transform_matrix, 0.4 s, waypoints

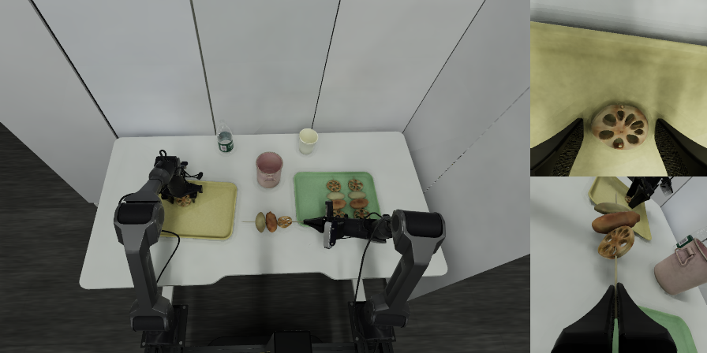R 293 -135 66, 31 86 -39, 80 -2 60, 1. L 407 300 15, -3 0 -100, 3 -100 0, 70. Camera -96 30 1034, 50 -2 -86, -2 -100 2
right matrix: -0.509 0.802 0.312 0.293 0.503 -0.017 0.864 -0.135 0.698 0.597 -0.395 0.066; gripper: 0.001
left matrix: 0.999 0.030 -0.029 0.407 0.030 -1.000 0.001 0.300 -0.029 -0.002 -1.000 0.015; gripper: 0.070

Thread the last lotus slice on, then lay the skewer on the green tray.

right gripper: 0.000
left matrix: 0.999 0.030 -0.028 0.407 0.030 -1.000 0.002 0.300 -0.028 -0.002 -1.000 0.015; gripper: 0.061
